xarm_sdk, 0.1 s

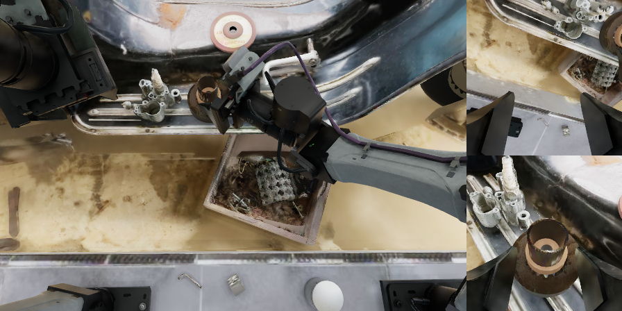R 407 108 72, 60 79 -12, 80 -60 4, 66. L 312 283 213, 43 9 -90, 35 -93 8, 75. Camera 119 76 552, 31 -1 -95, -1 -100 1
right.set_servo_cartesian([406.7, 108.5, 71.6, 161.7, -82.8, 71.6])
right.set_gripper_position(640)
left.set_servo_cartesian([311.9, 282.6, 212.8, 174.9, -25.8, 23.0])
left.set_gripper_position(729)

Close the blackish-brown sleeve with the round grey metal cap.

right.set_servo_cartesian([378.2, 81.5, 103.8, 156.4, -79.9, 79.7])
right.set_gripper_position(638)
left.set_servo_cartesian([312.0, 282.5, 212.8, 174.9, -25.9, 23.0])
left.set_gripper_position(737)
